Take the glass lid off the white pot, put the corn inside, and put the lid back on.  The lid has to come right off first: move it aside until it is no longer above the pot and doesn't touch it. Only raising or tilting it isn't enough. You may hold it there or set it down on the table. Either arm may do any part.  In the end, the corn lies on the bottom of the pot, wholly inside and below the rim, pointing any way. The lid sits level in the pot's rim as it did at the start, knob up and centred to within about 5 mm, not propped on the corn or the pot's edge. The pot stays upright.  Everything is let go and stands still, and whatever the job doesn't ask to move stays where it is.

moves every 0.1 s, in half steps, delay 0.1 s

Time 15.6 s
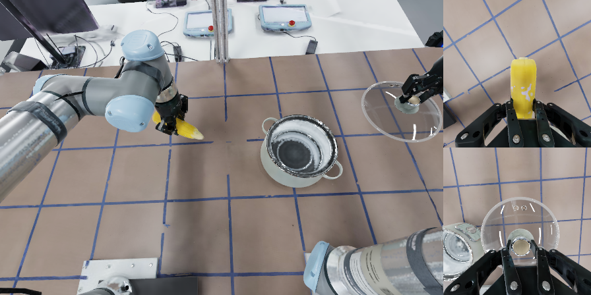C565 R639637352500600500600500497046 L463648338500600500546500589040

L734516474
L734516474
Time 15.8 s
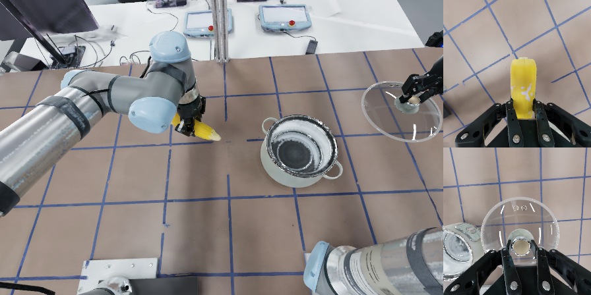C565 R639637352500600500600500497046 L477649337500600500546500589040

L734516474
L734516474
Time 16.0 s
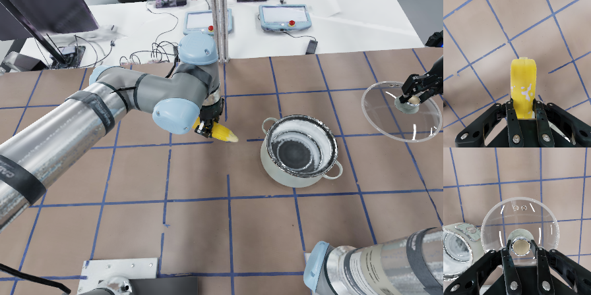C565 R639637352500600500600500497046 L491649335500600500546500589040

L734518474
L734518474
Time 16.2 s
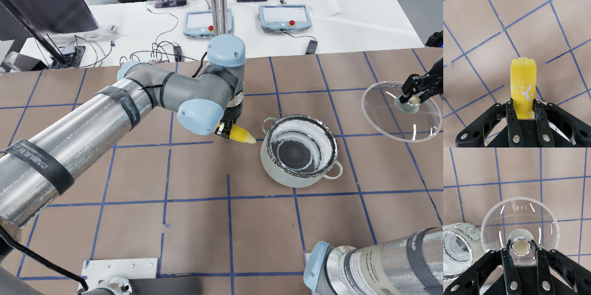C565 R639637352500600500600500497046 L505650334500600500546500589040

L734518474
L730518474
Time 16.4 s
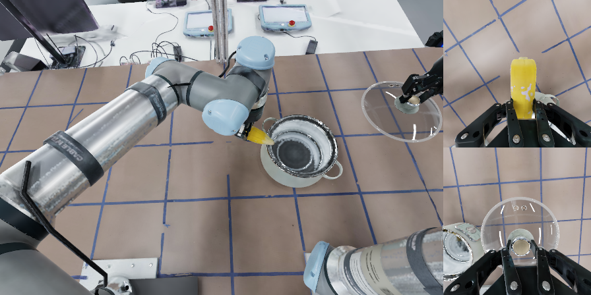C565 R639637352500600500600500497046 L519651332500600500546500589040

L728518474
L706518478
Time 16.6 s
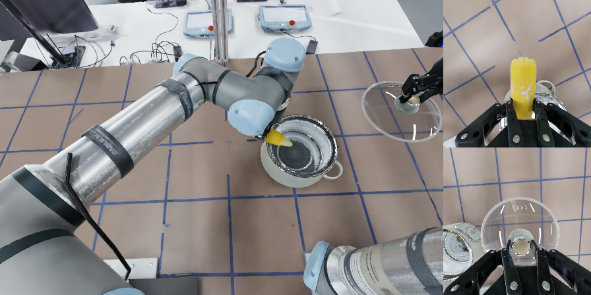C565 R639637352500600500600500497046 L533651331500600500546500589040

L684516480
L642516483
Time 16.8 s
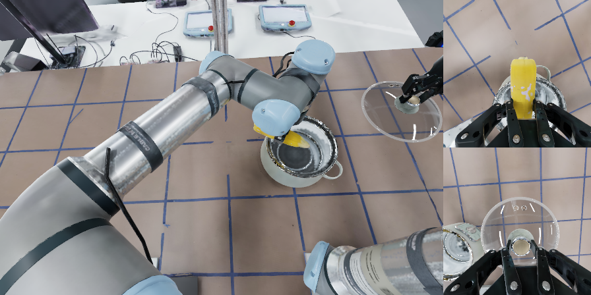C565 R639637352500600500600500497046 L546652330500600500546500589040

L608514487
L568512491
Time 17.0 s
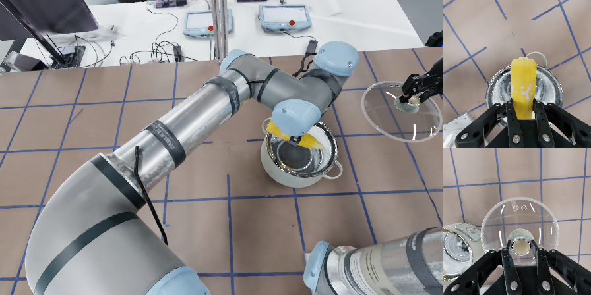C565 R639637352500600500600500497046 L554652329500600500546500589040

L540510494
L520508496
